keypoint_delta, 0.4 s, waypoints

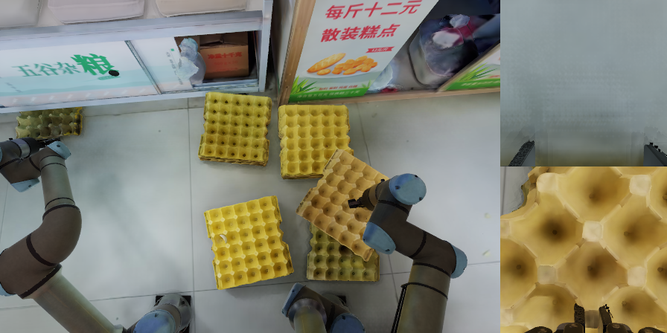R 376 951 112, 0 100 0, -99 0 -17, 13. L -915 1165 421, -5 87 49, -100 0 -9, 87. Camera 1177, 0 97 25, 100 0 0

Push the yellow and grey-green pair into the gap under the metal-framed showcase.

R361501489486500501514500498 L493501575497501499506501499
